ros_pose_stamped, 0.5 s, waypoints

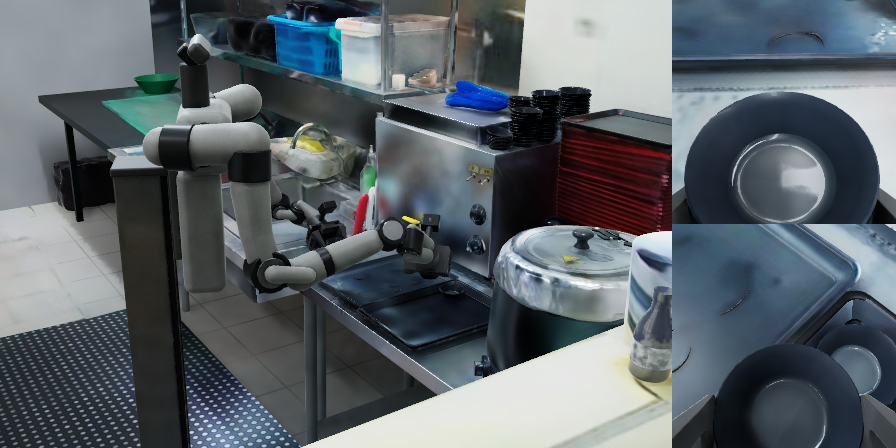R 524 3 95, 28 71 -65, 93 -37 1, 63. L 339 331 22, 36 -87 -35, -92 -38 1, 62. Camera 66 -1683 844, 13 93 -34, 99 -13 0
right_pose: {position: {x: 0.5235, y: 0.0029, z: 0.0949}, orientation: {x: -0.749, y: -0.512, z: -0.349, w: 0.234}}
right_gripper: {position: 0.0633}
left_pose: {position: {x: 0.3389, y: 0.3309, z: 0.0223}, orientation: {x: 0.683, y: -0.455, z: 0.473, w: 0.319}}
left_gripper: {position: 0.0623}

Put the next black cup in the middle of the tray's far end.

right_pose: {position: {x: 0.5984, y: -0.0484, z: 0.0580}, orientation: {x: -0.797, y: -0.432, z: -0.371, w: 0.202}}
right_gripper: {position: 0.0581}
left_pose: {position: {x: 0.3390, y: 0.3311, z: 0.0224}, orientation: {x: 0.683, y: -0.455, z: 0.473, w: 0.319}}
left_gripper: {position: 0.0573}
